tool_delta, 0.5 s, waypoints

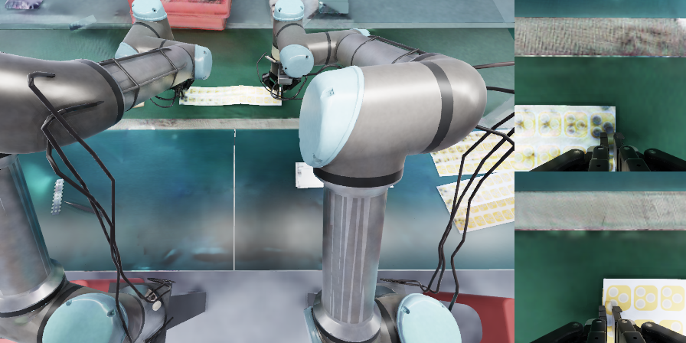R 80 747 631, 0 100 -1, -100 0 0, 9. L -269 741 629, 0 100 0, -100 0 -1, 9. Camera 760, 0 92 40, 100 0 0

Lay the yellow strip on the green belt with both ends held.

R500500500500500499523 L501500502500500500523
